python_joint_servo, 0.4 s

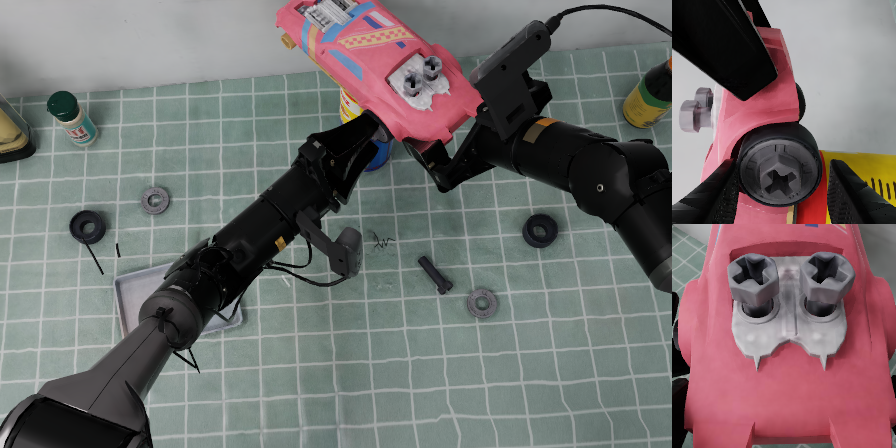R joints 16 93 -76 29 32 -39, 432 -102 250, 60 46 -65, 61 -79 0, 92. L joints -24 110 -58 36 -53 60, 426 -14 226, 62 -78 -1, -6 -3 -100, 41. Camera 91 49 953, 32 -3 -95, -10 -100 0
right.servo_j([0.285, 1.623, -1.335, 0.509, 0.559, -0.677])
right.gripper.move(0.092)
left.servo_j([-0.426, 1.917, -1.012, 0.626, -0.924, 1.054])
left.gripper.move(0.041)

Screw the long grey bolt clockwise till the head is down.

right.servo_j([0.291, 1.623, -1.333, 0.505, 0.559, -0.671])
right.gripper.move(0.082)
left.servo_j([-0.418, 1.934, -1.024, 0.640, -0.959, 0.386])
left.gripper.move(0.042)
